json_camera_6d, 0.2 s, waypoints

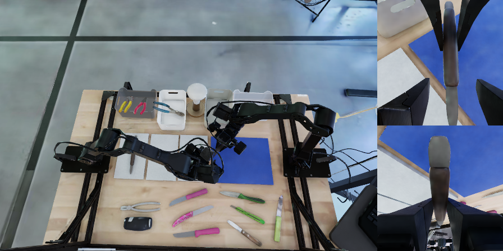R 137 103 995, -37 73 58, 73 61 -30, 19. L 90 137 952, 49 -18 85, 73 61 -29, 44. Camera 1024, 0 -43 -90
{"right": {"position": [0.137, 0.103, 0.995], "rotation": [0.569, -0.310, 0.762, 0.733, 0.612, -0.298], "gripper": 0.019}, "left": {"position": [0.090, 0.137, 0.952], "rotation": [0.466, -0.770, -0.436, 0.735, 0.612, -0.294], "gripper": 0.044}}

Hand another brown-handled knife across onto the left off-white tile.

{"right": {"position": [0.137, 0.103, 0.995], "rotation": [0.568, -0.310, 0.763, 0.733, 0.612, -0.297], "gripper": 0.000}, "left": {"position": [0.100, 0.133, 0.969], "rotation": [0.448, -0.767, -0.460, 0.742, 0.606, -0.287], "gripper": 0.044}}
